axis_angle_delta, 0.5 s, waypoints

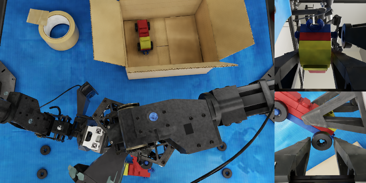R -120 9 201, -1 -1 -100, 55 84 -1, 27. L -147 17 155, -21 -98 0, 0 0 100, 31. Camera -135 11 681, 21 -2 -98, 1 -100 2

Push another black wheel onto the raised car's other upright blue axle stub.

right position: -0.1 -0.3 -0.7; rotation: 0.86 0.03 0.51 0.6; gripper: 1.6
left position: -0.1 0.1 -0.4; rotation: 0.86 -0.25 -0.44 0.8; gripper: 2.0
